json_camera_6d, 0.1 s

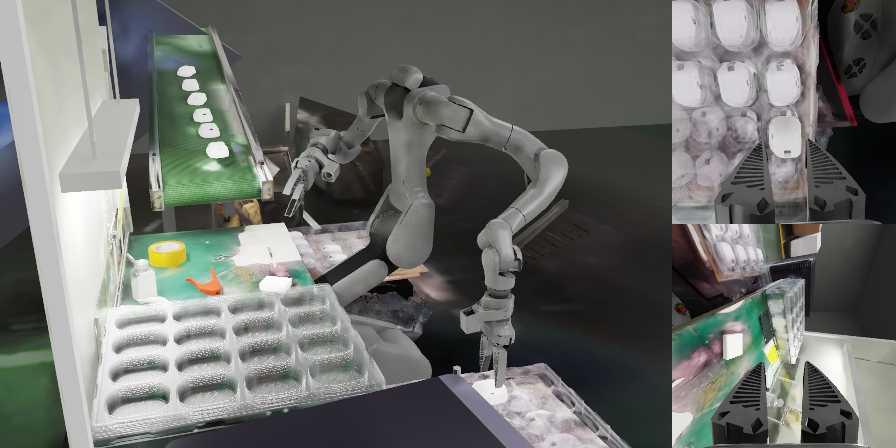R -138 -63 1812, -30 64 -71, -1 -74 -67, 70. L 417 405 1676, 1 94 33, -25 -32 91, 71. Camera 1064, 0 -94 -34
{"right": {"position": [-0.138, -0.063, 1.812], "rotation": [0.953, 0.192, -0.235, -0.015, -0.744, -0.667], "gripper": 0.070}, "left": {"position": [0.417, 0.405, 1.676], "rotation": [-0.968, 0.094, -0.231, -0.249, -0.319, 0.914], "gripper": 0.071}}

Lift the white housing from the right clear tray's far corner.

{"right": {"position": [-0.138, -0.063, 1.812], "rotation": [0.953, 0.192, -0.235, -0.014, -0.744, -0.668], "gripper": 0.069}, "left": {"position": [0.418, 0.400, 1.676], "rotation": [-0.968, 0.090, -0.234, -0.251, -0.329, 0.910], "gripper": 0.096}}
